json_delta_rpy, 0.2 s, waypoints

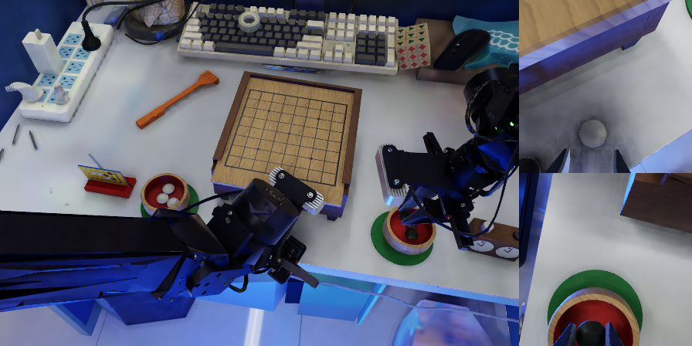R 408 -194 72, -6 41 -91, 99 16 1, 17. L 365 -24 27, 53 -34 -77, -53 -85 0, 25. Camera 75 -28 605, 57 8 -82, 13 -99 0

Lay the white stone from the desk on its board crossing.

{"right": {"position": {"x": -0.8, "y": -0.6, "z": 0.6}, "rotation": {"roll": 0.2, "pitch": 0.0, "yaw": 0.0}, "grip": 0.00}, "left": {"position": {"x": 11.0, "y": -7.3, "z": -12.1}, "rotation": {"roll": -0.4, "pitch": -0.6, "yaw": -0.4}, "grip": 0.30}}
